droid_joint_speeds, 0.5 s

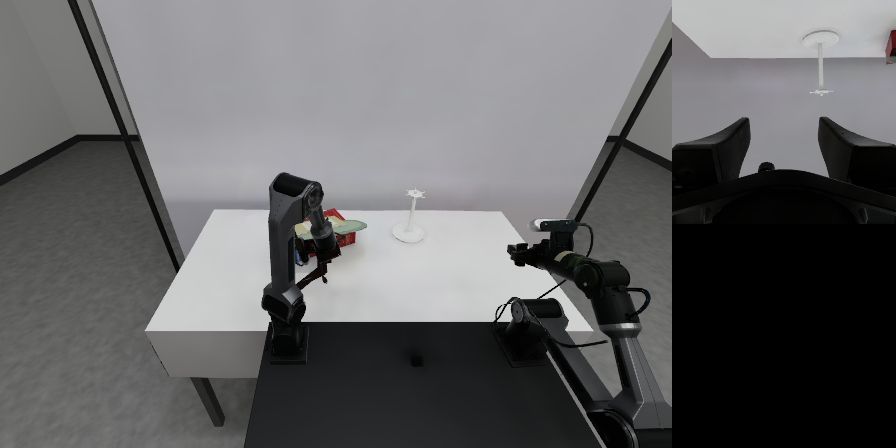R joints -3 4 -30 2 60 -1, 112 -293 321, 89 5 -46, -5 100 2, 59. L joints -34 101 -25 -51 -47 -78, 355 226 158, 87 9 -49, -47 -17 -86, 6. Camera -506 172 833, 81 1 -58, 2 -100 0

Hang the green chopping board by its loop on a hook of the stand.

[0.00, 0.00, -0.01, 0.00, 0.01, 0.00, 0.40, 0.00, 0.00, 0.00, 0.00, 0.00, 0.00, 1.00]
